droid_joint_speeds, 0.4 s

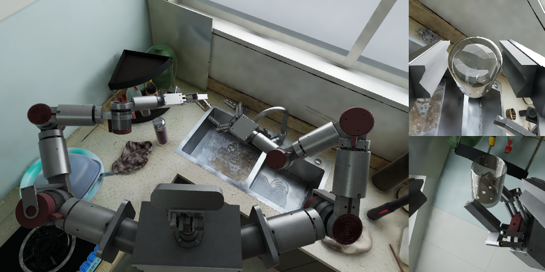R joints 38 73 -38 -124 5 62 -67, 477 -75 373, 72 69 -13, -68 64 -35, 83. L joints -25 56 14 -103 -59 29 -111, 520 -5 385, 49 -76 -42, -33 -61 72, 46. Camera -192 -30 1200, 54 0 -84, 4 -100 2

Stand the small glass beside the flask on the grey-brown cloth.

[0.00, -0.01, 0.02, 0.00, 0.02, -0.02, -0.03, 0.00, 0.00, 0.00, 0.00, 0.00, 0.00, 0.00, 0.00, 0.58]
